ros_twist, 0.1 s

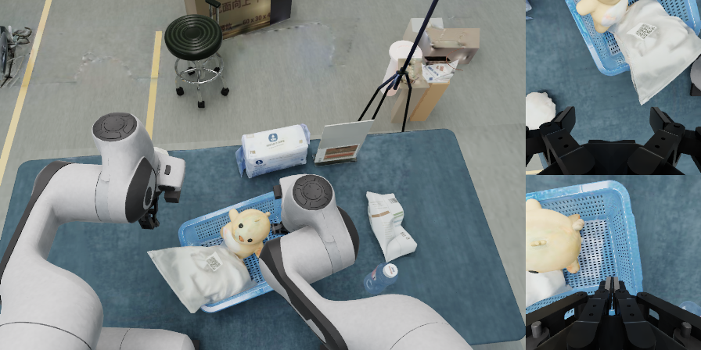R 310 -76 224, 13 1 -99, 23 -97 2, 1. L 329 254 305, -1 2 -100, -100 2 1, 85. Camera -11 4 1142, 46 1 -89, 4 -100 1

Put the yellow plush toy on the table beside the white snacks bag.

right_twist: {linear: {x: -0.005, y: 0.021, z: -0.017}, angular: {x: -0.10, y: -0.12, z: 0.08}}
right_gripper: {position: 0.041}
left_twist: {linear: {x: 0.000, y: 0.000, z: 0.000}, angular: {x: 0.00, y: 0.00, z: 0.00}}
left_gripper: {position: 0.085}
